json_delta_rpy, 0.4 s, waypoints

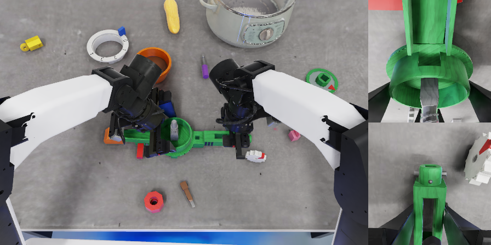R 322 -115 27, 0 -1 -100, -100 -2 0, 30. L 319 24 48, 1 -50 -86, 100 3 -1, 84. Camera 4 -1 706, 46 0 -89, 3 -100 2

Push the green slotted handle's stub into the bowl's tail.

{"right": {"position": {"x": 0.0, "y": 0.0, "z": -0.1}, "rotation": {"roll": 0.0, "pitch": 0.1, "yaw": 0.0}, "grip": 0.48}, "left": {"position": {"x": 0.1, "y": 0.1, "z": 0.0}, "grip": 0.49}}
